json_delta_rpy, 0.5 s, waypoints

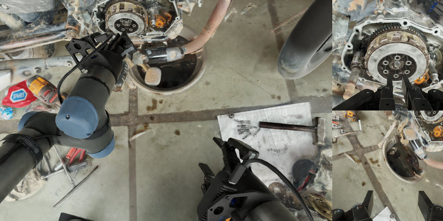R 351 -219 456, 55 47 -69, 84 -29 46, 62. L 625 70 425, 91 7 -42, 23 -91 34, 16. Camera 291 -183 961, 26 15 -95, 20 -97 -10

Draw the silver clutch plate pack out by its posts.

{"right": {"position": {"x": 0.3, "y": 0.5, "z": -1.4}, "rotation": {"roll": 0.0, "pitch": 0.0, "yaw": 0.2}}, "left": {"position": {"x": 40.5, "y": 7.5, "z": 1.6}, "rotation": {"roll": 0.6, "pitch": -0.1, "yaw": 0.0}, "grip": 0.17}}
